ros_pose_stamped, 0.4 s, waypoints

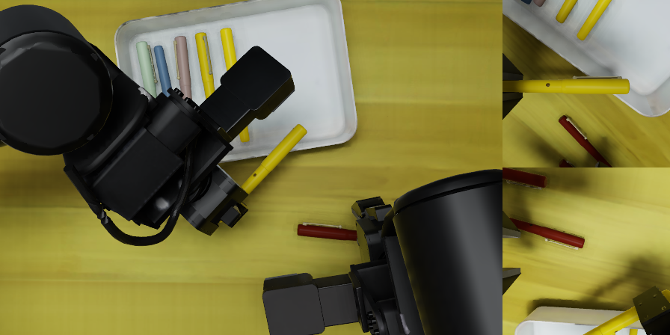R 246 -117 77, 23 6 -97, 95 20 23, 31. L 269 38 84, -24 -25 -94, -63 -69 35, 12. Camera 300 2 698, 2 2 -100, 0 -100 -2
right_pose: {position: {x: 0.2461, y: -0.1175, z: 0.0766}, orientation: {x: 0.626, y: 0.771, z: 0.094, w: 0.071}}
right_gripper: {position: 0.0309}
left_pose: {position: {x: 0.2690, y: 0.0378, z: 0.0836}, orientation: {x: 0.917, y: -0.358, z: -0.070, w: 0.162}}
left_gripper: {position: 0.0117}

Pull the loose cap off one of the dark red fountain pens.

right_pose: {position: {x: 0.2250, y: -0.1608, z: 0.0442}, orientation: {x: 0.736, y: 0.677, z: 0.002, w: 0.000}}
right_gripper: {position: 0.0318}
left_pose: {position: {x: 0.3136, y: 0.0182, z: 0.0844}, orientation: {x: 0.982, y: -0.160, z: -0.020, w: 0.094}}
left_gripper: {position: 0.0000}
